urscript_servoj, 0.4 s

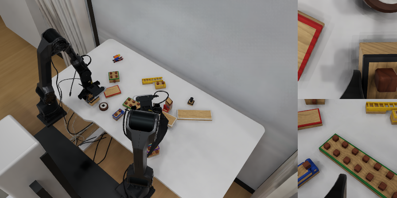R joints 28 94 -29 -33 -29 17, 292 -63 179, 52 62 -59, 76 -64 0, 85. L joints -8 107 -28 7 13 73, 212 278 34, 1 0 -100, -100 -3 -1, 63. Camera -242 -561 1182, 46 40 -79, 66 -75 0
servoj([0.4804, 1.6485, -0.5054, -0.5808, -0.5121, 0.3018]) # right
rq_move(38) # right
servoj([-0.1361, 1.8697, -0.4933, 0.1280, 0.2196, 1.2762]) # left
rq_move(94) # left

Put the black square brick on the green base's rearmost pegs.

rq_move(37) # right
servoj([-0.2976, 1.8604, -0.8493, 0.0652, 0.5872, 1.1293]) # left
rq_move(199) # left
